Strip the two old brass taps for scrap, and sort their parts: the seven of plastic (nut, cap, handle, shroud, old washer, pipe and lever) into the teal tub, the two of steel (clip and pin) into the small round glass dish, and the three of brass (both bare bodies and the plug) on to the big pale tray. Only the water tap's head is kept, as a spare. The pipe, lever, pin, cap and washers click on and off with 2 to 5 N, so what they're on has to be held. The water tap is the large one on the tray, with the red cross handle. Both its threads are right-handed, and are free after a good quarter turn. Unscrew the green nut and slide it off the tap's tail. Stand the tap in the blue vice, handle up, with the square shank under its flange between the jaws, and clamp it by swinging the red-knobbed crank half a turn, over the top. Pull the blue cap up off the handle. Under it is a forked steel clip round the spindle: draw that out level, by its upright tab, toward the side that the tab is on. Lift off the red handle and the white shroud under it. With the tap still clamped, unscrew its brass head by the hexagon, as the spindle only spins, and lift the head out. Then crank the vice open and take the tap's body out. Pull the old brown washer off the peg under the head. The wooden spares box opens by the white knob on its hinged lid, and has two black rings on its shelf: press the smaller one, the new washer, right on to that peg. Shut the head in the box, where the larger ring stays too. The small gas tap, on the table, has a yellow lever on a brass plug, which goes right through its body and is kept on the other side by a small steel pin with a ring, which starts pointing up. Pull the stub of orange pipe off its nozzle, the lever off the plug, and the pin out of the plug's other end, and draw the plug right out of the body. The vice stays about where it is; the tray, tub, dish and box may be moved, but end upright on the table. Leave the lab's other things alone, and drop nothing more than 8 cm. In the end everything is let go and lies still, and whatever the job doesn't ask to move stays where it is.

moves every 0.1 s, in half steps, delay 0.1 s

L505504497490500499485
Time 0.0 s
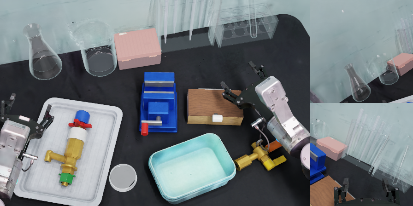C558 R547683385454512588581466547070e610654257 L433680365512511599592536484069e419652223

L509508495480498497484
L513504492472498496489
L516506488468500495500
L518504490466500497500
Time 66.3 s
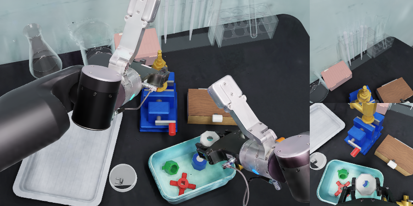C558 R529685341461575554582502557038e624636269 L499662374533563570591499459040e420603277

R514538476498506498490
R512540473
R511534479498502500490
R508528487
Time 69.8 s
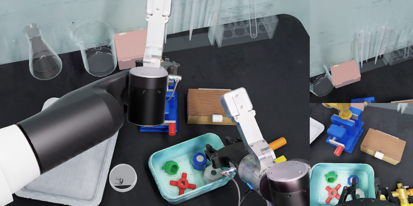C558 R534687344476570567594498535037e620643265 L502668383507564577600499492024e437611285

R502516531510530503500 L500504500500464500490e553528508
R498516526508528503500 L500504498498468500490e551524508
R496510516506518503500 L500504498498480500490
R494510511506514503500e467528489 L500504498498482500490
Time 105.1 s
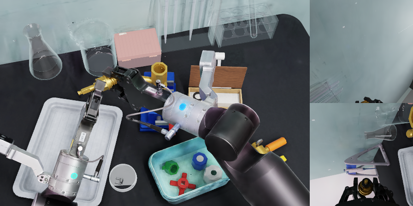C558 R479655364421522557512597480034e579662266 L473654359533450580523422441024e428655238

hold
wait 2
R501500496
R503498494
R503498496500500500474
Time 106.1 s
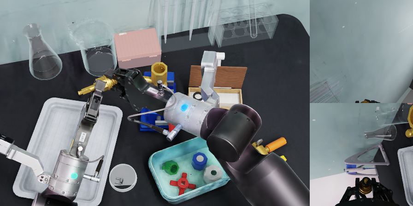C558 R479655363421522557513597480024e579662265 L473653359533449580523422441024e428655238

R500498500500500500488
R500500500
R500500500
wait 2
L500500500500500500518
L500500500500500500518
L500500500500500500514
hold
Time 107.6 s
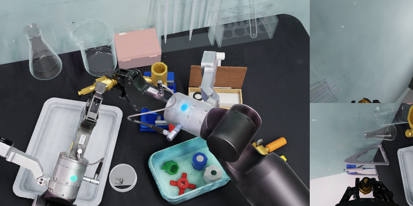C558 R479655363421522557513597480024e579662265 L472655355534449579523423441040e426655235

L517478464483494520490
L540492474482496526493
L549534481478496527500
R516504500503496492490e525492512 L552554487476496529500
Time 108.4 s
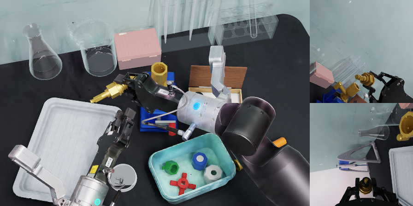C558 R487659362419531549528595485024e588659269 L487669349536492593558424471031e418651229

R570518504509482469490 L556546490478496527500
R570516504509482469490 L556546492478496527500e526516516
R570520504509482469490 L558548490478496527500e534520519
R570520504508482471490 L556548492478494527500
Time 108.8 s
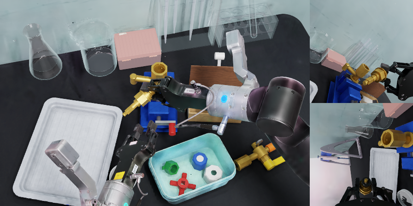C558 R500663361421546540549587497024e598653273 L497680348531516594574434486031e422653233

R568522502508482471490 L556548492478496527500
R558518503506486475490 L550536493481498521500
R546514503505490479490 L539530496486498516500
R524506503534470475490 L520516499493498509500
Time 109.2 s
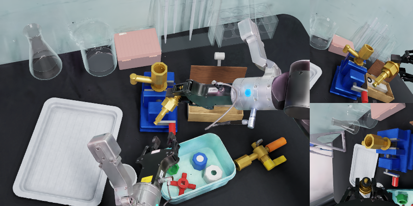C558 R512666361426558533563577507024e606647276 L506689346524533591584446498031e428656237

R510502503563450469490 L508504499
R502500500572442466490
R502502498574440464490e551434528
R502500498576438463490e554420530
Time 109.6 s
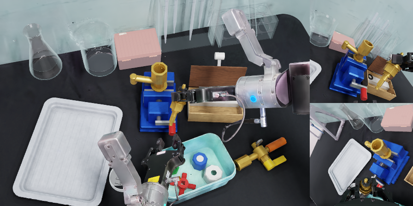C558 R511667361425558533563546562024e611640279 L507689346523535591585447499031e430656239

R510500501579438461490
R508498503576440465490
R506498503574442464490
R504500503574442464490
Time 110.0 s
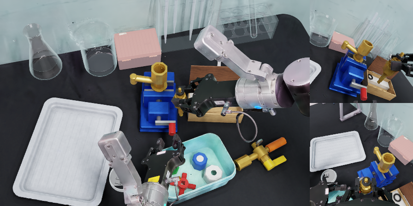C558 R512667361426559533531486594024e618628284 L507689346523535591585447498031e430656239

R502498502574442466490
R502498502572442466490
R504498503572442466490
R503496505573442468490
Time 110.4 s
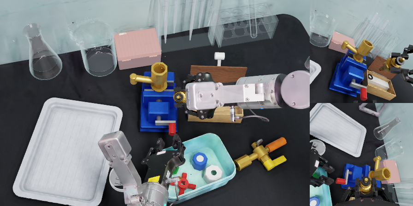C558 R512667360426559532482437575024e620621286 L507689346523535591585447498031e430656239

R503498505573442468490
R503498505571444468490
R501496504571444468490
R501496504573442468490
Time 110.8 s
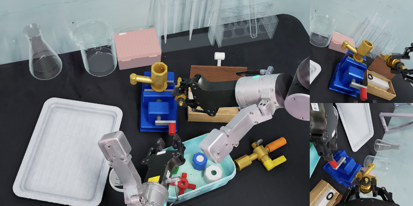C558 R512668360427560533446420526024e621617288 L507689346523535591585447498031e430656239

R501496504573442468490
R502498502571442468490
R500498502571442468490
R500498502571442468490
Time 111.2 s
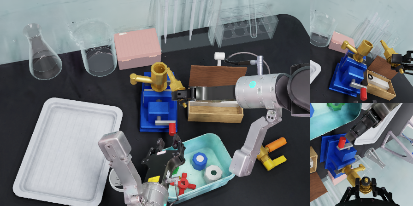C558 R513668361427559533433445450024e621614289 L507689346523535591585447498031e430656239

R500498500571442468490
R511506506542460476490
R521516509514478484490
R535526525509482483490e491498509
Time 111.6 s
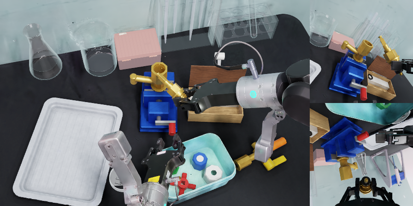C558 R515669361428562531446478419024e620611291 L507689346523535591585447498031e430656239

R543536526507478481490e486498514
R546538531507476481490
R548540531509476479490
R548538533509476477490
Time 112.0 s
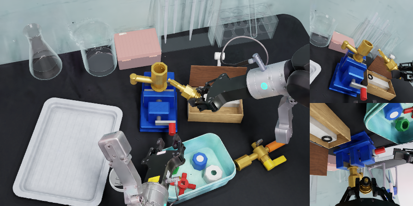C558 R523677366432569523457488410024e618610293 L507689346523535591585447498031e430656239

R546540531509474477490
R546538533509474477490
R548540531509476477490
R546538531509476477490
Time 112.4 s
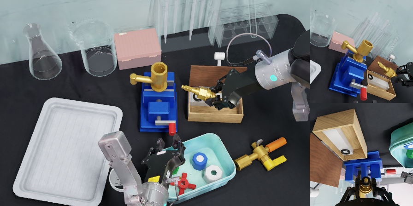C558 R534686372441579516476502403024e611608298 L507689346523535591585447498031e430656239

R543536526507478479490
R527524520504486486490
R520522515503490490490
R519524511503490492490e474488514
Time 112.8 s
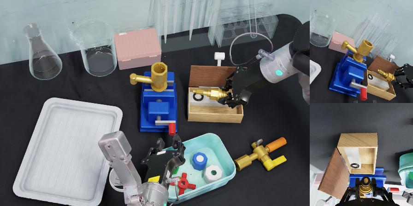C558 R540692377448585513489508401024e606607301 L507689346523535591585447498031e430656239

R519526509503490492490e474486514
R517516511503494490490
R507512507
R502514502
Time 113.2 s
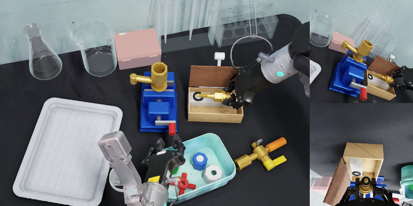C558 R542695378451586512493510401024e602606303 L507689346523535591585447498031e430656239

R502518498
R502518498
R504518501e485498508
R504518501500498498490e483496508
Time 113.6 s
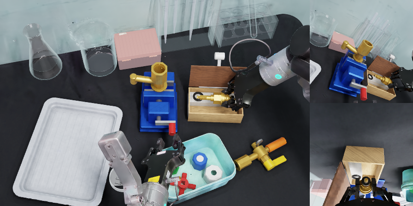C558 R542698378451586512493510401024e601607303 L507689346523535591585447498031e430656239

R506510501
hold
hold
hold
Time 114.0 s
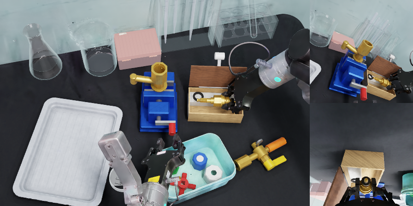C558 R543700378452587512494510401024e599607304 L507689346523535591585447498031e431656239

hold
R500508502 L504506515
R500518502 L508512529
R500528498 L509514538
R502530498 L508514540
R502518498498500500514 L507512537
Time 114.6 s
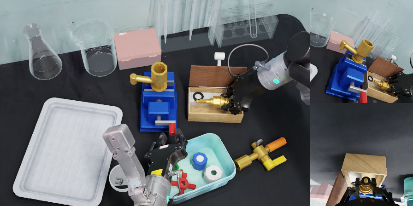C558 R543704379452587512494510401024e598608305 L509692352523535591585448498031e434657242

R500508498498500500509 L505512533
R500502498498500500506 L503506521502500500475
L501504508500500500475
L498502502500500500484
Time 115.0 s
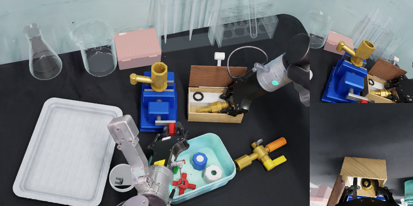C558 R543705378452587511494509401033e597609305 L510693356523534591585448498019e437657245

L502498500500500498491
L502498500500500498491
L502498500500500500491
L500488500
